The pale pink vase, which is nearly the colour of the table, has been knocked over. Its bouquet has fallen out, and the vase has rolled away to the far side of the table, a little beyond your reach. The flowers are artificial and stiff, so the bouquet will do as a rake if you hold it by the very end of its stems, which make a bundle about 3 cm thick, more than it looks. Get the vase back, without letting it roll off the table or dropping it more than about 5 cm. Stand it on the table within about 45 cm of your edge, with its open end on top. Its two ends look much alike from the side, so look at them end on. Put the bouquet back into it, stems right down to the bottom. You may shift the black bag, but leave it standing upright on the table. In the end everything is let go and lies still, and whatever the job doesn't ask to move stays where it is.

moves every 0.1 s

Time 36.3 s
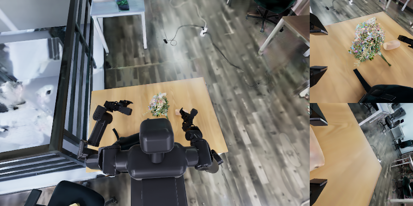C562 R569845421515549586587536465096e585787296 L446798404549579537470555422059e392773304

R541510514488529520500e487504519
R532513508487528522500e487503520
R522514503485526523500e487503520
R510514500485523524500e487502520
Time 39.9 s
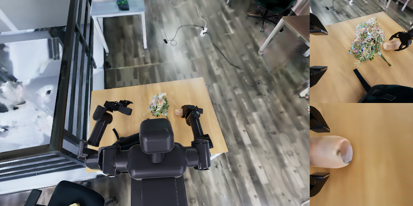C562 R558863422476593528493527404072e573784324 L446798404549579537470555422059e392773304

R500501500501500500460
R499500500501500500460
R500501500500500500460
R500501500500500500460
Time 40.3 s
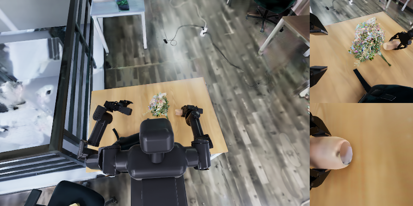C562 R558863422476593528493527404057e573785324 L446798404549579537470555422059e392773304

R500501500500500500460
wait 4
R501486500503497493490
R501472500505494487490
R499467501508492485490
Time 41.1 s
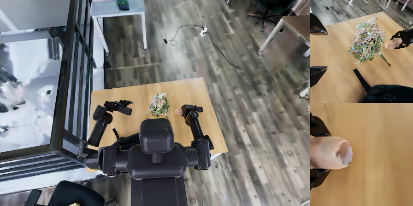C562 R558857422485594531501532405057e575785321 L446798404549579537470555422059e392773304

R501471501508492484490
R503480498507492484490
R503483500507492485490
R504486499507492485490e513497495
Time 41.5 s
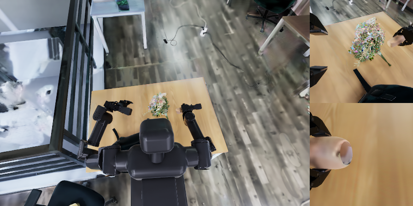C562 R560849421503592539520538410057e578786317 L446798404549579537470555422059e392773304

R505487499507492484490e513497496
R505488500507492484490
R504490500507492485490
R505491500507492485490
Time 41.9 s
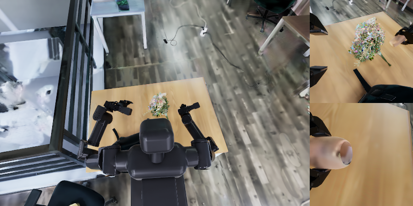C562 R562845421519586548538539416057e582785315 L446798404549579537470555422059e392773304

R505492500507492484490
R504494500507492484490
R504495499508493485490
R505497499508493485490
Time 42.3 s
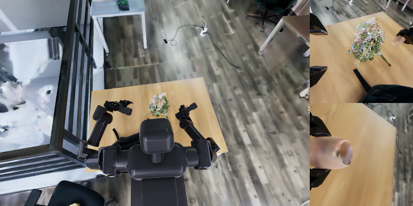C562 R565843421532575559556535425057e584785313 L446798404549579537470555422059e392773304

R505498499507492484490
R505499499506492484490
R506499499507493485490
R506498500507493485490
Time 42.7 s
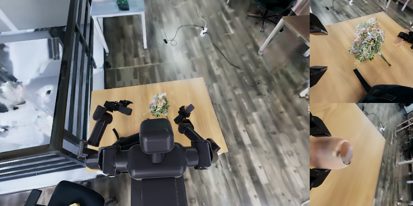C562 R567843421540561569571527435057e585785312 L446798404549579537470555422059e392773304

R506499499507493484490
R506498499507492484490
R506498499507492484490
R507499499507493484490
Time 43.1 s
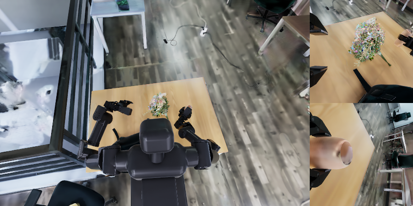C562 R569843420544544578583515445057e586785311 L446798404549579537470555422059e392773304

R506501500507493484490
R504504500505495489490
R502505501504497493490
R500504502503498495490
